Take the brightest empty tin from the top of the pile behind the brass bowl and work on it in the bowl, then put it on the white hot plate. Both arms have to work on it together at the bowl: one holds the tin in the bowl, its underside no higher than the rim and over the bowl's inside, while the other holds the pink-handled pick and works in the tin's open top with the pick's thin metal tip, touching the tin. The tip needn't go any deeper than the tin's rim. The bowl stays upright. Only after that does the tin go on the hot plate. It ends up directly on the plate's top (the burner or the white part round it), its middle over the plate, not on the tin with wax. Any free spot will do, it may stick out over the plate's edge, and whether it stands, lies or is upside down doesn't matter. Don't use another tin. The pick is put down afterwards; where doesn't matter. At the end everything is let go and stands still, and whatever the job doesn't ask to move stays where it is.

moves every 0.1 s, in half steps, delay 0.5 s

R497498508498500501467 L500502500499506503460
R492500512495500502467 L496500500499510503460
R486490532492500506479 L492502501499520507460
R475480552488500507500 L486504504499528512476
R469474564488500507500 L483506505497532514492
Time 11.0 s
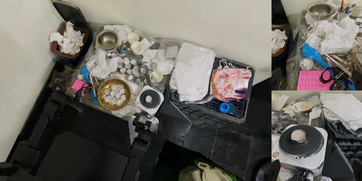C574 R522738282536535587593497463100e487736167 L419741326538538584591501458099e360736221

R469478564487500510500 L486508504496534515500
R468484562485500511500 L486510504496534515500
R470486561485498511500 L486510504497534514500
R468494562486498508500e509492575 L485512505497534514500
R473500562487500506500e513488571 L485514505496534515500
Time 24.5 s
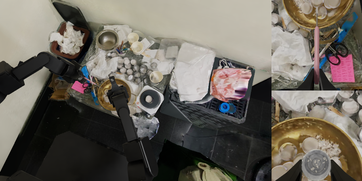C574 R474750320480581555594499535038e517715223 L436731332539592504445527421007e350674302

R497506488 L531506486510506502494
R499506492 L521510489505504502494
R502504495 L520510487504504500494
L515510489
L510514487
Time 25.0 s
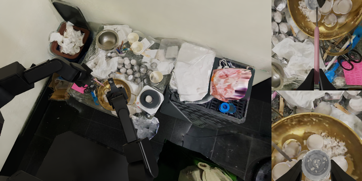C574 R473752319479581554593499537038e517716222 L448730329533593518437536431007e360674305

L509520485
L510522487
L508518488
L502512490
L498510496
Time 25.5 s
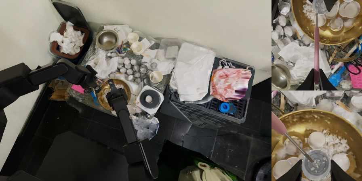C574 R473752318479582554593499537038e517716221 L451731329532592522436538433007e364675305

L498508496
L498508496
L498508495
L498508496
L499504498
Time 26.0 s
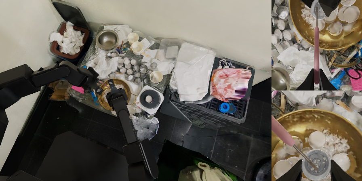C574 R473753318479582554593500537038e517716221 L453733328533592521436538434007e365677305

hold
hold
hold
L503508501
L506514504
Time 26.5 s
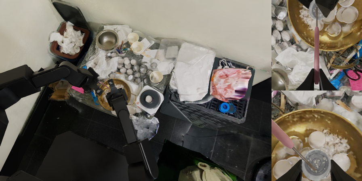C574 R473753318479582554593500537038e517716221 L453734327533592521435538434007e365677305

L512524501
L513528499
L511526495
L511524495
L512516501
L509512505
R495496502 L500508500
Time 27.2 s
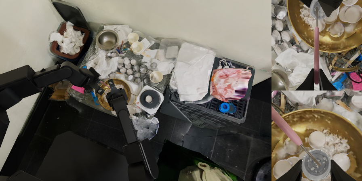C574 R473753318479582554593500537038e518716221 L455737328533592521435538434007e367678305

R493494505 L495506493
R493494505 L492504486
R495494504 L491504480
R495496502 L495506485
R495496502 L497504497
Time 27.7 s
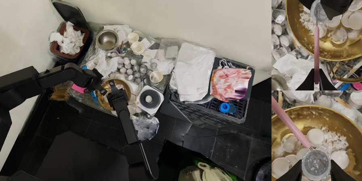C574 R474753317480582553593499537038e518716221 L457740328534592520436538434007e369680305

R495496502 L499504507
R495496502 L502502510
R493498503 L495502504
R494498501 L493500494
R496498500 L496498491
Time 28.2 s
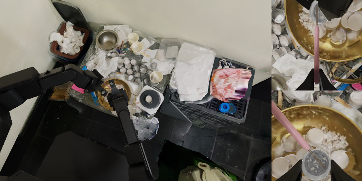C574 R474753317480582553593499537038e518716220 L457740328533592522436539434007e369680304

L496500486
L496500482
L501502487
L502502495
L503502497
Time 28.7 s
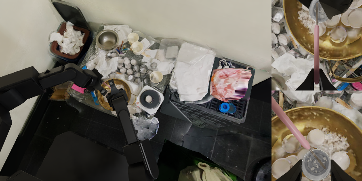C574 R473753317479582553593500537038e518716221 L456741329532592521436538433007e369680304

L502500495
L502498495
L502498495
L503498497
L503498497
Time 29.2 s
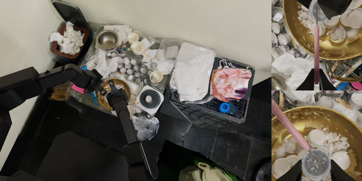C574 R473753317479582553593500537038e518716221 L456741328532592522436538433007e369680304

L503498497
L503498497
L503500497
hold
L496492500
L490482502
R507492501500502500500 L479462511497500499494
R515488500500506500500 L469442518496500495494
R544470500500518500500 L455426531489494490494
R572456499497530499500 L445420539481488486494
R591460499497534499500 L434452538482486488494
R613480499497536497500 L423488534482486493494
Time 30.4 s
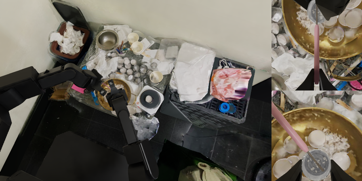C574 R473752317479582554593499537038e518716221 L455740328532593519435536433007e368679305

R627494495493538494500 L414514522478486494494
R623500492493534494500 L417528519477484493494
R599500496496528495500 L419530516479484492494
R598502494496530495500 L417534515482484493494
R577508492494522496500 L439524516490488498494
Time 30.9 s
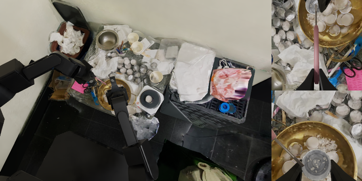C574 R480740318485579559598502521038e519716220 L446725330542591504441531426007e357673305

R579514492494522496500 L439524516489488496494
R591518493495528498500 L436524513483488492494
R612518491494532496500 L412536514480484494494
R587522488492522497500 L431530522489486500494
R580522489492524497500 L443528519488488499494
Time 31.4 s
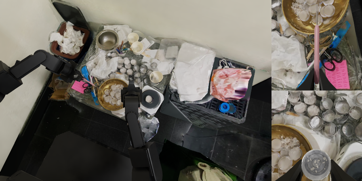C574 R498738318499580560600502500038e522715217 L432732330548587491448520417007e347674301

R584522492493530499500 L445532513485490491494
R589522494492530497500 L438544512482486495494
R571528493492526497500 L441562510484486498494e494502496
R552528495495522498500 L457564517491488500494e508502503
R541530493495518498500 L464560512493492503494
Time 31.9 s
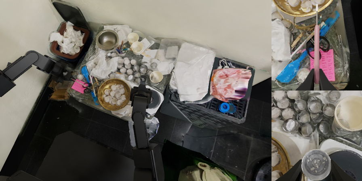C574 R511738318508580559599502484038e524715215 L419739330554582481453511412007e340676297

R526528495494512501500 L479536511496494502494
R520532491492508501500 L492534506496496502494
R522534490494506501500 L497534503
R522536490494506501500 L493536503
R519532489491506500500 L490530502
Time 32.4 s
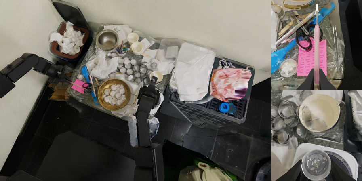C574 R523740317520580557594501466038e524715215 L411750330561575475459503409007e340678296

R517532488491506500500 L491524504
R515532489494504501500 L493522503498498501494
R517530488494504501500 L495518502
R515534485491506500500 L493520503
R515538485491506500500 L493518505
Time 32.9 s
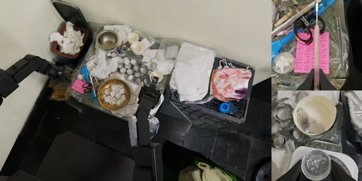C574 R524742318522580557593501463038e523715215 L410757331562574474460501408007e343679297

R513540485492504501500 L493520503
R514538483490504502500 L493516503
R516534482489504500500 L492512501
R517530484491504500500 L492508501
R517530484491504500500 L495506502
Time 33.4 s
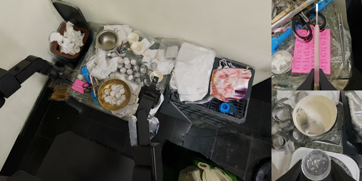C574 R524742319522579557593501463038e523715216 L410760331563573473461500408007e345680298

R517530484492504501500 L495506502
R514524487494504501500 L495504502
R511514491 L495504502
R507504497 L496502502
R505500498 L497500503
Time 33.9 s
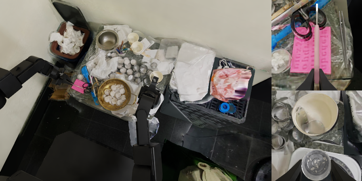C574 R524744319522579557593501463038e522716216 L410761331563573473461500408007e346681298

hold
hold
hold
R502500499500500500517 L498500501501498502516
R502500499500500500517 L498500501501498502516
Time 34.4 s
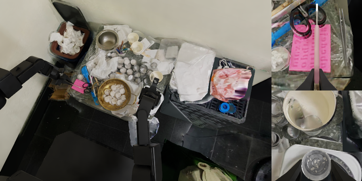C574 R525747317522581554592500462038e522716215 L409762331562574473461500408007e346681298

R504484498500500500513 L500480500498500496514
R502468499 L496464502
R503436503 L492438508
R498408510505498498500 L489414514
R501408517509498496500 L493420518507500497500
R501416523511498495500 L497438514507502497500
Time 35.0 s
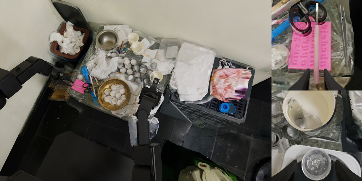C574 R525747317522581554592500461053e522716215 L408763331561575474461499408020e345681297

R499450513507498497500 L500468504
R500470511505498496500 L502480505
R502476510505498496500 L501486506
R502476510505498496500 L501486506
R502476510505498498500 L501486506
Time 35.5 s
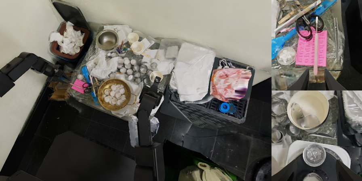C574 R525737315521583551592501461054e525714216 L406750332562574473462499408021e340677296

R502476510505498498500 L501486506
R500480509 L500488504
R498488505 L499492503
R499494503
hold
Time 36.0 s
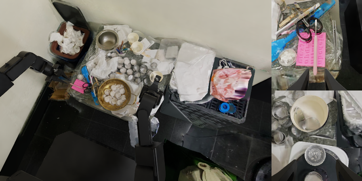C574 R525736315521583551592501461054e525713216 L407749332562574473461499408021e339676296

hold
hold
hold
hold
hold
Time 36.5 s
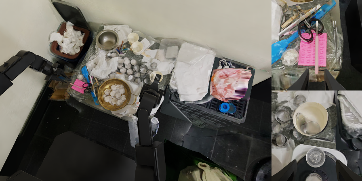C574 R526733316522582553592501461054e526712217 L407748332562574474461500408021e339675296

hold
hold
hold
hold
hold
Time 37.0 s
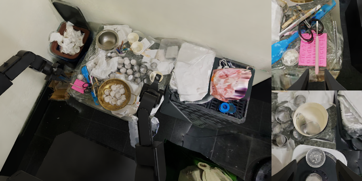C574 R526733317522582553592501461054e526712217 L407748332562574474461500408021e339675296

hold
hold
hold
hold
hold
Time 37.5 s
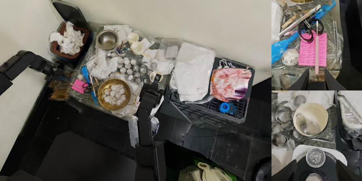C574 R526733317522582553592501461054e526712217 L407748332562574474461500408021e339675296

done
